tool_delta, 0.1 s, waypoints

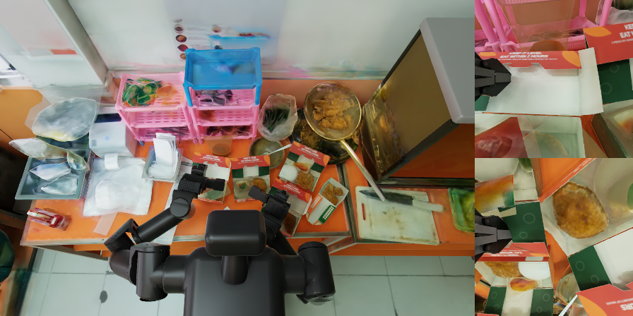R 204 1229 380, 29 81 51, 39 -59 71, 0. L -157 1212 512, 14 69 71, -13 73 -67, 0. Camera 1300, 0 91 42, 100 0 0

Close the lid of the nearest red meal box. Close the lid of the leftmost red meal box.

R504504494500500500500 L497501496500500499500
